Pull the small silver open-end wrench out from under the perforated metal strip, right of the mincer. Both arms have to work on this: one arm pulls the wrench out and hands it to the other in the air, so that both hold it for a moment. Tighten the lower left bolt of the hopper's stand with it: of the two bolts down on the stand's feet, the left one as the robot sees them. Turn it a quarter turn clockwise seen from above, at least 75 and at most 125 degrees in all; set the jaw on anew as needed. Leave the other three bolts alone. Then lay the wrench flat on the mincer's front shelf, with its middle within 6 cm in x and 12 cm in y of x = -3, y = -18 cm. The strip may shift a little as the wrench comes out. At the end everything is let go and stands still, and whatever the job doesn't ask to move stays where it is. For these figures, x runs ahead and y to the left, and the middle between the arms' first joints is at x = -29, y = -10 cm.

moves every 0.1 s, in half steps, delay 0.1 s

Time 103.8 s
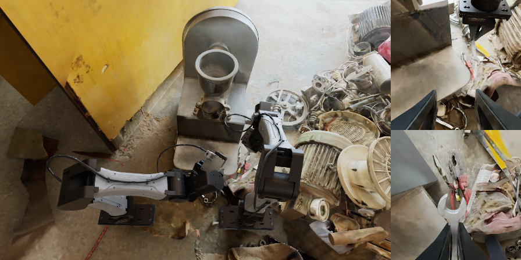C560 R557721354497600504576505435010 L521702328550560562580496440045

R456458441498544500492 L503536494507502509500
R471470457500536500492 L495532495507500511500
R475476463500530500492 L492530497505500511500
R477480461498524500492 L492526499507500509500
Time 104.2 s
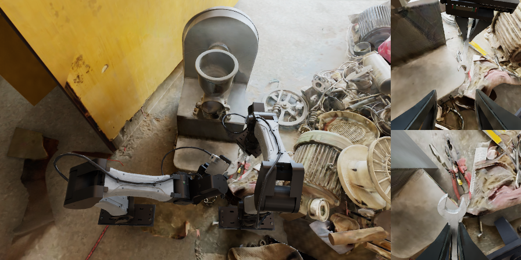C560 R552716349497600503566504425010 L524704327551560562578497438045

R475480461498520500492 L494522499507500507500
R478480466500518500492 L492522497505500507500
R482484470500516500492 L490524497505498509500
R487488477500512500492 L488522499505498507500
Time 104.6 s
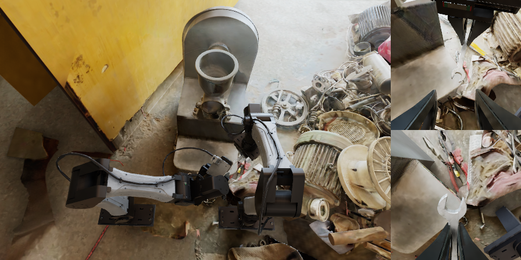C560 R548714345497600500560502420010 L525705326552559562578498437045

R487486479502510500492 L490520499505498507500
R485484480502508500492 L492518499505498505500
R485482480502506500492 L492520499505498507500
R488482481504504500492 L494520499505498507500
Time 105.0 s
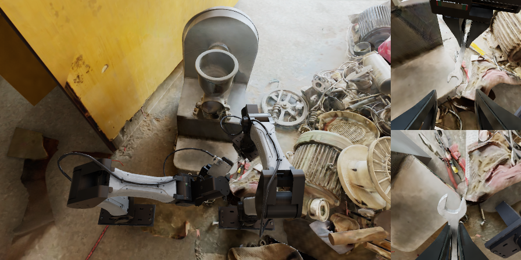C560 R547713343497600498558500419010 L526705326552559561577497437045

R488480485506502499492 L494520499505498505500
R490482487506502499492 L494516499505498505500
R495484489506504499491 L490514499505498505500
R497486490506504499491 L488514501505498507500
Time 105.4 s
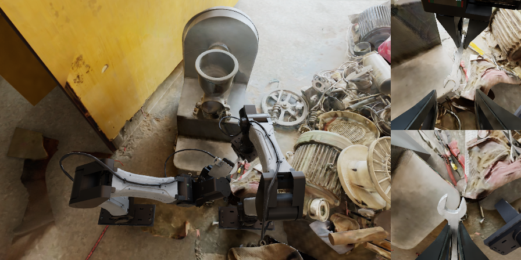C560 R546712342497600498558500419010 L526706326553559561577497436045

R497486490506504499491 L488514501505498505500
R497486490506504499491 L488514501505498505500
R497486490 L488514501505498507500
R497486490 L486516502505498507500
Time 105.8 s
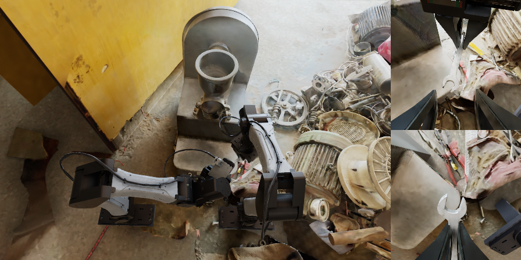C560 R546712342497600498558500419010 L527706326553559561577497436045

R497486490 L486516502505498507500
R497488490 L486516502505498507500
R497490492 L486516502505498507500
R499498494 L486516502505498507500
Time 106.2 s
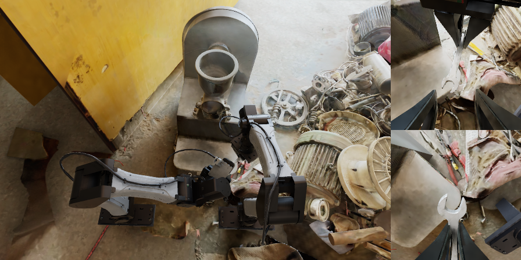C560 R545711342497600501557502418010 L527706326553559561577497436045

R499500494 L486516502505498507500
R499500494 L488516501503498506500
R501500494 L490512501
R501500494 L492510501
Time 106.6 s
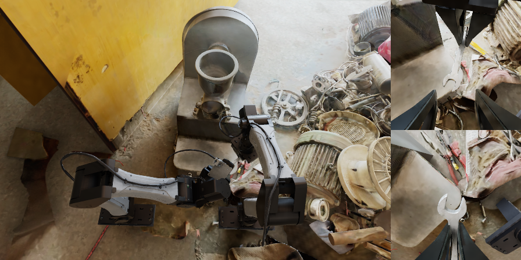C560 R545710342497600501557503418010 L526706326552558563577500437045

R501500494 L494510499
R499500494 L494508499
R501500494 L494508499
R501500496 L494508501
R500500496 L494508501
R500500496 L494508501
R501500496 L494508501
R501500496 L494508501
R501500496 L494508501
R501500496 L496506500
R500500496 L498504500
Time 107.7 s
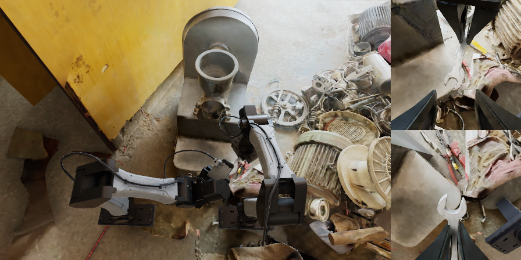C560 R545710341497600501557502418010 L525707326551559563577501437045

R500502496
hold
R501502496
R501502496
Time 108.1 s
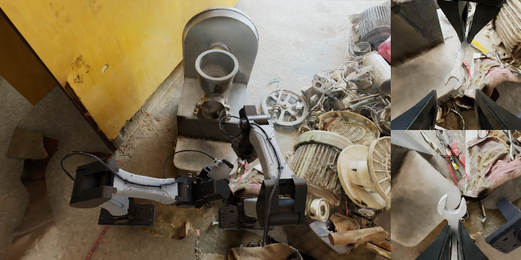C560 R545710341497600501557503418010 L525708326551559563578501437045

R501502496
R501502496 L503518508499504504500
R501504496 L506534513495508507500
R500504496 L503538512495508509500
R500504496 L506532517495508507500
R502504498 L512522519496506502500
